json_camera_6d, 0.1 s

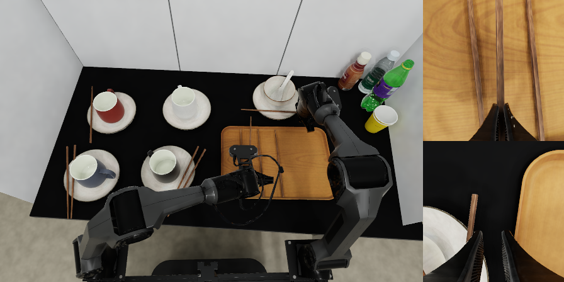R 318 -88 883, 24 15 96, 13 97 -19, 16. L 119 118 813, 20 12 97, 98 0 -20, 5. Camera 832, 0 -44 -90
{"right": {"position": [0.318, -0.088, 0.883], "rotation": [0.961, -0.173, -0.213, 0.134, 0.973, -0.188], "gripper": 0.016}, "left": {"position": [0.119, 0.118, 0.813], "rotation": [0.028, -0.992, 0.120, 0.980, 0.004, -0.197], "gripper": 0.005}}

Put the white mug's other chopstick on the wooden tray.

{"right": {"position": [0.328, -0.100, 0.886], "rotation": [0.965, -0.068, -0.255, 0.022, 0.983, -0.181], "gripper": 0.016}, "left": {"position": [0.133, 0.133, 0.808], "rotation": [-0.016, -0.993, 0.120, 0.982, -0.038, -0.187], "gripper": 0.000}}
